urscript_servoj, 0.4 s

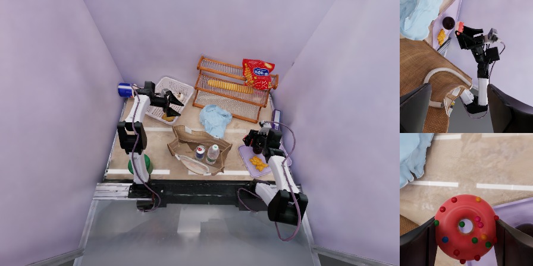R joints -10 60 35 -16 -22 1, 292 -289 113, 75 24 -61, 10 -96 -26, 57. L joints -2 121 109 -59 68 -37, 421 131 222, 11 -92 -37, 33 -32 89, 63. Camera -108 49 967, 45 -4 -89, 0 -100 5
servoj([-0.1688, 1.0437, 0.6036, -0.2723, -0.3816, 0.0239]) # right
rq_move(86) # right
servoj([-0.0379, 2.1178, 1.9072, -1.0277, 1.1873, -0.6437]) # left
rq_move(67) # left

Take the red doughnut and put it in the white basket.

servoj([-0.0443, 1.1538, 0.7303, -0.2042, -0.5669, -0.0194]) # right
rq_move(119) # right
servoj([-0.1039, 2.0773, 1.8013, -0.8910, 1.2359, -0.7645]) # left
